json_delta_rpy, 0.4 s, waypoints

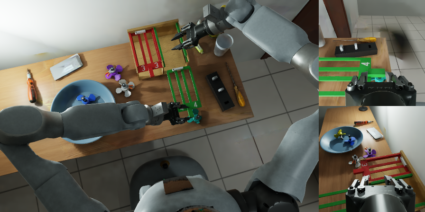R 607 -112 238, 12 70 -71, 99 -17 0, 40. L 334 -133 121, 3 -76 -65, -100 -4 1, 44. Camera 160 34 1109, 22 -4 -97, -19 -98 0

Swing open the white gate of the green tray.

{"right": {"position": {"x": -34.6, "y": -13.6, "z": -19.1}, "rotation": {"roll": -9.4, "pitch": 1.1, "yaw": 9.3}, "grip": 0.00}, "left": {"position": {"x": 25.8, "y": 7.8, "z": 22.8}, "rotation": {"roll": -0.2, "pitch": -0.6, "yaw": 3.8}, "grip": 0.00}}
